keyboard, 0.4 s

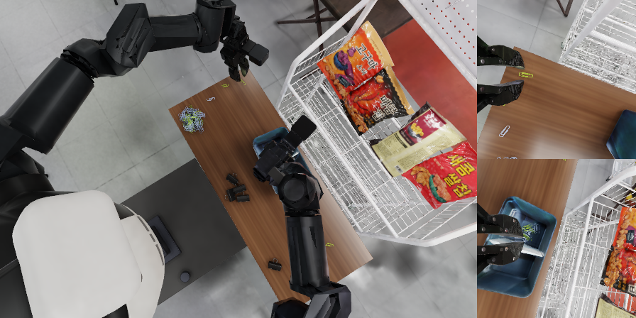R 137 850 172, 23 94 26, 73 1 -68, 8. L 12 948 484, 15 98 -13, -64 -1 -77, 21. Camera 1002, 0 98 18, 100 0 0

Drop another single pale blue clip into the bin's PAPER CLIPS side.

R> a13 f36 w29 k1 e4 x8 L> a1 f1 w1
